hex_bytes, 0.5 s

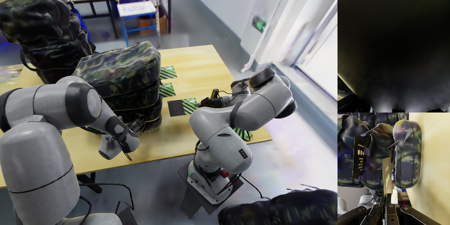R 187 871 742, -99 -1 -15, -1 100 -1, 4. L -136 822 619, 47 24 85, 2 -96 26, 26. Camera 1000, 0 79 62, 100 0 0

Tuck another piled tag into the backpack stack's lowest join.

8047F784E7F9803802FFA8038037FD7F3803803FFB
